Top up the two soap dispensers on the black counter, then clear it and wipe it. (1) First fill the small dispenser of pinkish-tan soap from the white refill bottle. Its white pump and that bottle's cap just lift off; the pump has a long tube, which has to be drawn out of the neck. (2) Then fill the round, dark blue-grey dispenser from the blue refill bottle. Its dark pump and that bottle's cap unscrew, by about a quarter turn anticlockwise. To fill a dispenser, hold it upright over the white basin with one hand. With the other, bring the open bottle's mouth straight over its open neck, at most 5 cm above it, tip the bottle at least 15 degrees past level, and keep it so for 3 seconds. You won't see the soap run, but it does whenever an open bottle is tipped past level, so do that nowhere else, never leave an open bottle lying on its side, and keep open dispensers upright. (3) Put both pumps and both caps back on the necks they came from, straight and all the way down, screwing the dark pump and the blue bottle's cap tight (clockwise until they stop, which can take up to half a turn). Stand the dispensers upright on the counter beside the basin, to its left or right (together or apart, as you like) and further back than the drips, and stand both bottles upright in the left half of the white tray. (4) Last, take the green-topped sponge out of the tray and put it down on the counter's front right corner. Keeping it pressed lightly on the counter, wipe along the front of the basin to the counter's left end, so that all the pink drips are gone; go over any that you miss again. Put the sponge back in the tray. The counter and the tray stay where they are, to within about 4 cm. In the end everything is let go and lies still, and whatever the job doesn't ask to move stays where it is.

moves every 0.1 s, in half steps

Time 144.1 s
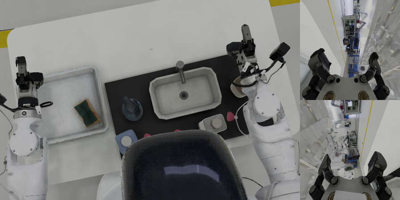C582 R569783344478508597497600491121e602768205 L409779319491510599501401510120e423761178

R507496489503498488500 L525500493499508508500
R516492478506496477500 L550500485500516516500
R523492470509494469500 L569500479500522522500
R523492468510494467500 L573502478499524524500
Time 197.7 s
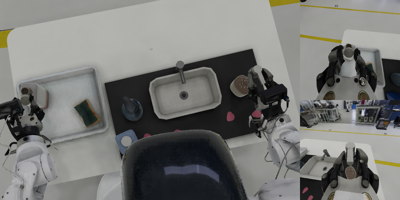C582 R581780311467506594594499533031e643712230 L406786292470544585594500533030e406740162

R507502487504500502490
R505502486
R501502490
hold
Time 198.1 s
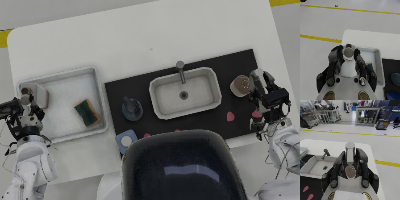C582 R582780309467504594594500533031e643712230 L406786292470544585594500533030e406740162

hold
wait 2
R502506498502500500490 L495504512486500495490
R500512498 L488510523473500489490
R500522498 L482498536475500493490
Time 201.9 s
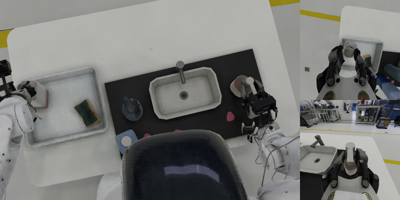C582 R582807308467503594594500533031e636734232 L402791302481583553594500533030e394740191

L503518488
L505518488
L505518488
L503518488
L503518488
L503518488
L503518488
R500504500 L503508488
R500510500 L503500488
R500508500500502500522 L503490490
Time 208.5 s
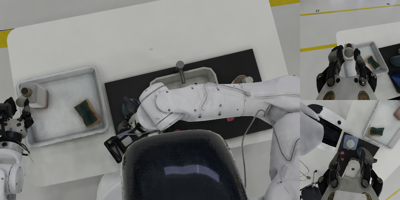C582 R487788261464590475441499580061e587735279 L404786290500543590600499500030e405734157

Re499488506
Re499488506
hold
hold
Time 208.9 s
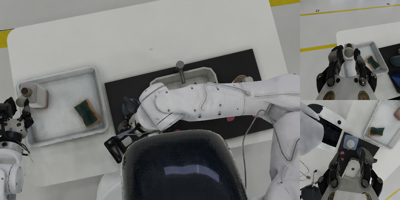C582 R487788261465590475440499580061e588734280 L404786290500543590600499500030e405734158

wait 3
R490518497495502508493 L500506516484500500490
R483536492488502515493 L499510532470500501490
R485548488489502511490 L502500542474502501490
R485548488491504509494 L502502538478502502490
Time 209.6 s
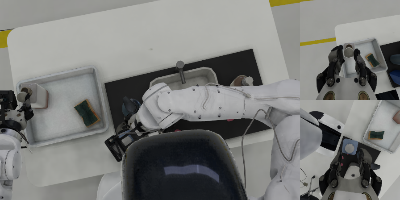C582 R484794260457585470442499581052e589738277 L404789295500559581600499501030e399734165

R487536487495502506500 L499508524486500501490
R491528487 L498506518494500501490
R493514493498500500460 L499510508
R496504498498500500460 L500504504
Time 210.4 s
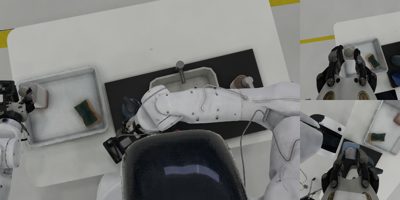C582 R482795258456584469442500582032e588740276 L404791299500563578600499501030e397735172

R498474502 L499498508498500500490
R496472500 L499498508496500500490
R496484502 L497498506492500501490
R496494502 L497498506488500501490
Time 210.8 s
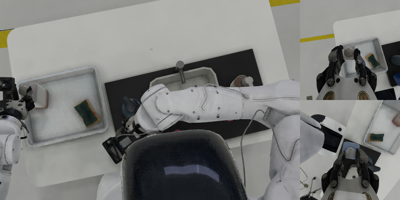C582 R482792258456584469442500582032e588739277 L404792300500567574600499501030e395735175

R498496502 L499496508486500501490
R498496502 L497496508486500501490
R498496500 L497496506488502501490
R498496500 L497498506488500501490
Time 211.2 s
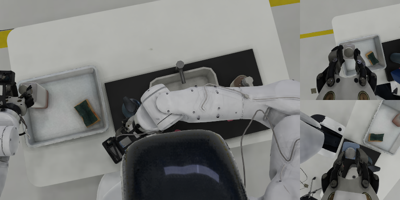C582 R482792258456584469442500582032e588739277 L404792301500574567600499501030e393734180

R498496500 L500498504486500501490
L499498506486500501490
L497496506488500501490
L497498506488500501490
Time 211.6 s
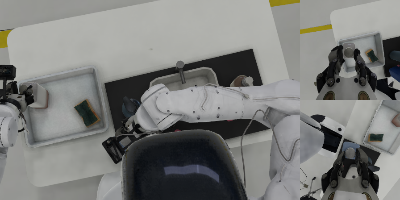C582 R482791258456584469442500582032e588738277 L404792301500581559600499501030e392734185

L498500504488500501490
L498502502490500501490
L496504496
L497506494
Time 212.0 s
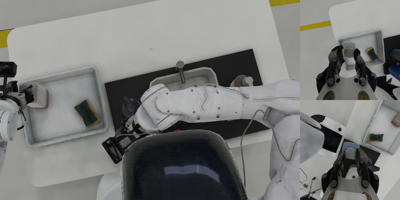C582 R482791258456584469442500581032e588738277 L404793301500584555600499501030e391734188

L499504494
hold
hold
hold
hold
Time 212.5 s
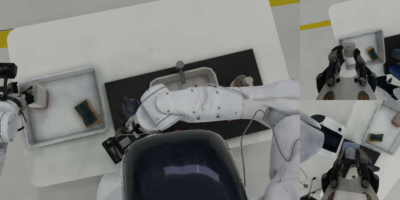C582 R482791258456584469442500581032e589738277 L404794300500584555600500501030e391734187

hold
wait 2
R517490512500512500490 L500504500
R536478522500526500490 L500508500
R553472532500534500490 L500512500
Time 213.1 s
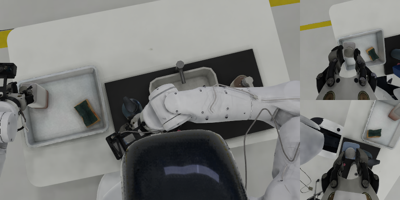C582 R486788261453584475453500588032e594737276 L403794300500584555600500501030e391734187

R557470530500534502490 L500514498
R538480520500522500490 L502510500
R540480520500524500490 L502506500498500500522
R550472525500532500490 L502504500500500500522
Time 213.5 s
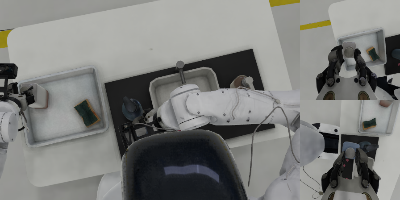C582 R495783266448584485472500596032e606735272 L404795300500584554600500501039e391734187

R540480522500524500490 L500502500500500500519
R536480520500522500490 L506478485500502500510
R547474527500532500490 L511450473502502498507
R538480524500524500490 L506458481
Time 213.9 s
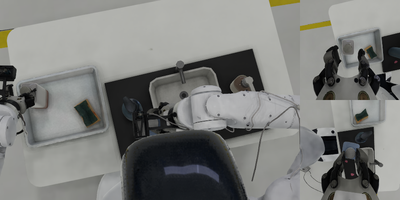C582 R504778271446584495491500600032e615731267 L405790297501583555600499500056e390731184

R532480523500520500490 L528474481506506499508
R537476530500528500490 L553478477511510495507
R537478532502526500490 L550480479511510495500
R531480529502522500490 L556490484511510495508
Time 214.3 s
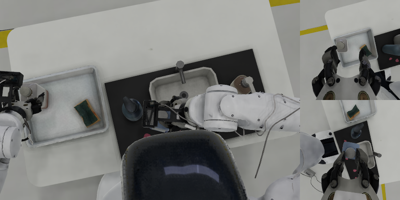C582 R510774276446584505508500600032e621728264 L413785294506579561600497494064e391729178

R529478529500522500490 L568496487515512494507
R533476534500524498490 L578498486515516492505
R522484524500516498490 L549500489509510495500
R522484524502516500490 L549500489511508495507
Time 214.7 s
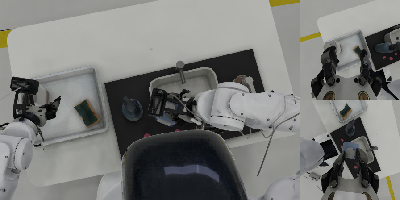C582 R515770281448584512522500598032e625725261 L425784292514572567599494485071e393731174

R527480529502522500490 L564498489515512494507
R534476536502526500490 L580502482513516491505
R522484522500516500490 L551502489509510495500
R518488518500512500490 L551502489509508495507
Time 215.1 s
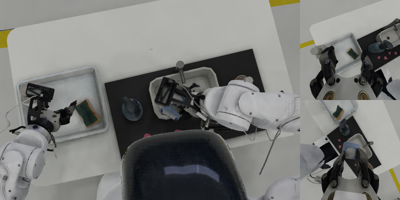C582 R520766286449584519535500594032e628722259 L437783291522565572597492477078e396733170

R518488518500514500490 L564498489515512494507
R522486524502518500490 L580500484515514492505
R514490516502512500490 L552502487509508495500
R507496507 L553500490509510493507e502502498
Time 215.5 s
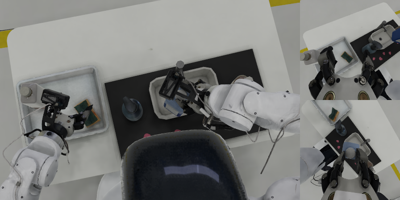C582 R523764289451584524543500590032e629721258 L449783289530557576595491469084e398735168

L566498489513512493507e506506499
L578500484515516494505
L553498490511510493500
L551498491509510493507
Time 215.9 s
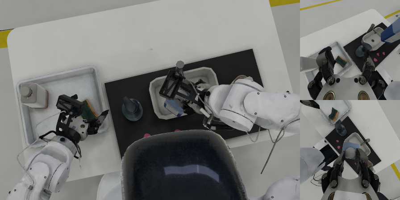C582 R523764289451584524544500590032e629721257 L461782287539549578591491460091e400737168

L563496491513512493507
L576498488515514492505
L551500491509508495500
L551500491509508495507
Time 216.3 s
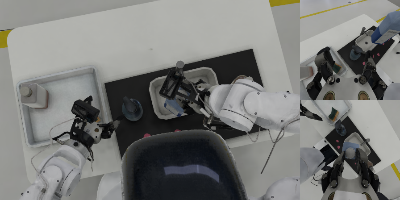C582 R523764289451584524544500590032e629721257 L473781285547540579588491453098e403741168

L563496491515512494507
L576498486515516492505
L549500491509510495500
L549498493511508495508
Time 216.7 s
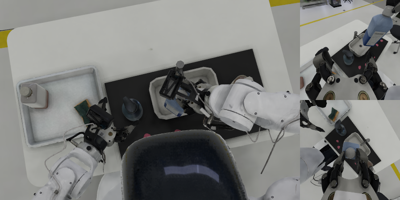C582 R523764289451584524544500590032e629721257 L485780283554531578583493445104e407745168

L563496493515512494507
L578498486515514492505
L551498493509508495500
L551498491509510495505
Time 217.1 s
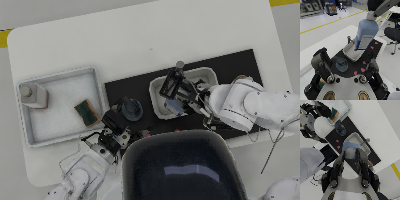C582 R523764289451584524544500590032e629721257 L496780281561522576579494439110e411750169

Re502490504 L557496492513512493500
Re502490504 L559498490513512493500
L549500493511508495500
L531500495504506496500
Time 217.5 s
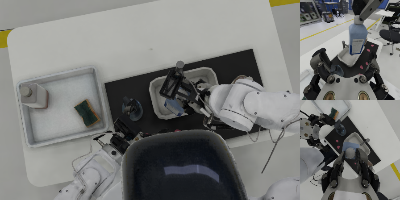C582 R523764290451584524544499590032e630720258 L506779279567513573574497433114e415754172

L527500495504506498500
L524498497506504499500
L524498497504504496500
L520498498502504496500
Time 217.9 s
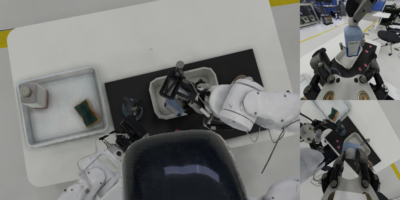C582 R523764290451584524544499590032e630720258 L511778279569510571572498431114e417756173

L518498498504504498500
L519498496
L519500496504504498500
L516500498
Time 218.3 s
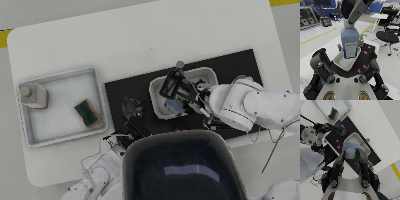C582 R523764290451584524544499590032e630720258 L514778278571508570570500429114e418757174

L510500499
L506498499
hold
hold
L524502523500500500491
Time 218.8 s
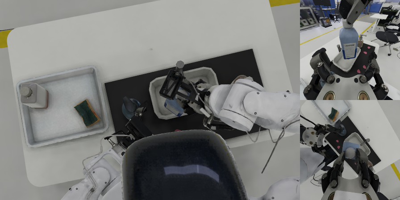C582 R523764290451584524544499590032e630720258 L515779279571508570570500429113e420758175

L544504545500500500491
L533500534500500500493
L533502534500502500483
L540506540500502500485
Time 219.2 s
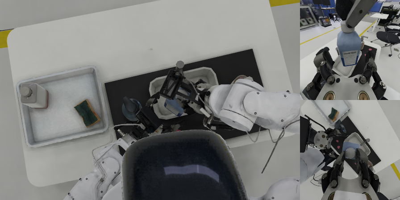C582 R523764290451584524544499590032e630720258 L523779286571508570570500429096e426763181

L531500533502500500491
L522502520
L520504518
L515500514500500500460
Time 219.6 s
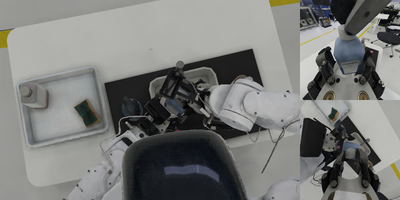C582 R523764290451584524544499590032e630720258 L527779291571508570570500429085e431766185

L506500505500500500460
L502502500500500500460
L500502500500500500460
L500502500500500500460
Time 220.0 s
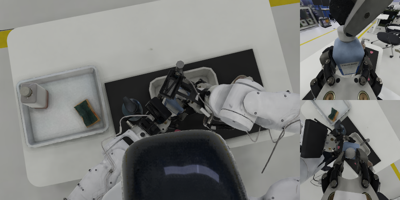C582 R523764290451584524544499590032e630720258 L528779291571507570570500429074e432766186

L500502500500500500460
R500500498500494500490 L500502500500506500490
R500500498500488500490 L500502500500512500490
R498500500500480500490 L500500500500520502490
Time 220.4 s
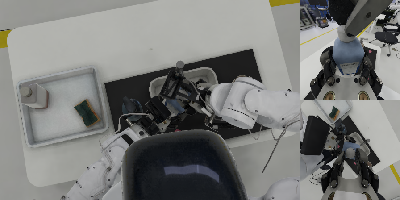C582 R524764289451584521538499592032e630719257 L528780291576508565565499424074e430766188

R498498500500474500490 L498500500500524502490
R498496500500472502490 L498498500502526500490
R496496500500472502490 L498498502502526500490
R498498502500474502490 L498498502500528500490
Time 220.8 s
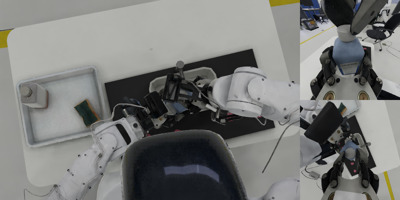C582 R524764289447584511519500598032e630719257 L529780290587508549549499413074e426765196

R498498502502472502490 L498498502500528500490
R498498500502472500490 L498498502502526500490
R498498500500474500490 L498498502502526500490
R498498500500474500490 L498498502500526500490
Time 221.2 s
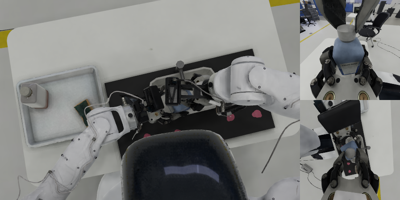C582 R523764289446584501500499600032e629719259 L529780289595507531531499405074e423764205

R498496500500472502490 L500498502500526502490
R500496500500472500490 L500500502500526500490
R500494500500474500490 L500498502500526500490e483474569
R498496500500478500490 L500498502500520500490e479470564
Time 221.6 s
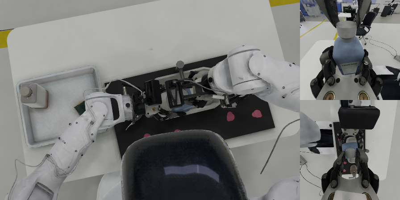C582 R523763289447584491481499598032e627719261 L529780289599508513513498401074e422761216

R498498500500484500490 L498496502502518500490
R498496498498492500490 L500498500502510500490
R500492500 L502494502
R500486498 L504490500e482480520
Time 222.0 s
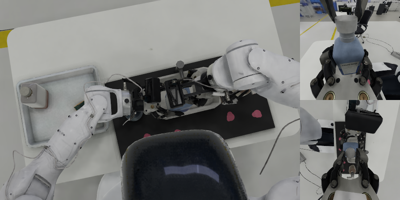C582 R523761289447584488476499597032e626719263 L529781289599509508508499400074e420758221

R500482498 L504490500e477476526
R500486500 L500492500
R502486502 L500492500
R502486500e504480502 L500494500
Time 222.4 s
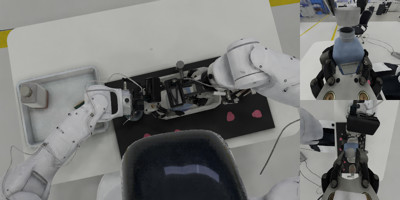C582 R523758289447584487476500597032e626717263 L529780289599509507507500400074e418756224

R502486502e504478500 Le484480518
R504488502 Le482478522
R504494500
R504500500
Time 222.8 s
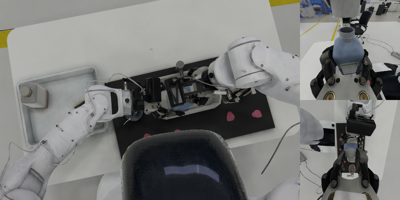C582 R523756289447584487476499597032e626715264 L529780288599508507507500400074e416754226

hold
hold
hold
hold
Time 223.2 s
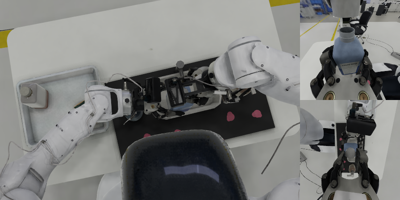C582 R523756289447584488476499597032e626715264 L529780288599508507507500400074e416753226

hold
hold
R524500519500506500490 L494498481500490500490
R548500537500512500490 L486498462500480500490
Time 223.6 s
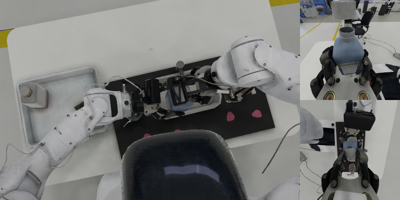C582 R526756291447584489478499597032e628714262 L528779287599508513513500401074e413753223

R548498539500514500490 L487500454498482500490
R547510531500516502490 L485500450498480500490
R553522530500518502490 L480496446498474498490
R552526526500518500490 L482502442498478500490
